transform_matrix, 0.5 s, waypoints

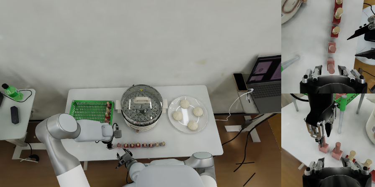R 337 148 86, 55 39 -74, 58 -82 0, 44. L 388 215 69, 1 -1 -100, -99 -12 -1, 46. Camera 76 37 1348, 49 -3 -87, -3 -100 1
right matrix: 0.604 0.579 0.548 0.337 0.430 -0.816 0.387 0.148 0.671 0.003 -0.741 0.086; gripper: 0.044
left matrix: 0.119 -0.993 0.012 0.388 -0.993 -0.119 -0.006 0.215 0.008 -0.011 -1.000 0.069; gripper: 0.046

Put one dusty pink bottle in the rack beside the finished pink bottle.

right matrix: 0.604 0.579 0.549 0.337 0.431 -0.816 0.386 0.148 0.671 0.003 -0.741 0.086
left matrix: 0.123 -0.992 0.005 0.385 -0.992 -0.123 -0.001 0.217 0.001 -0.004 -1.000 0.036
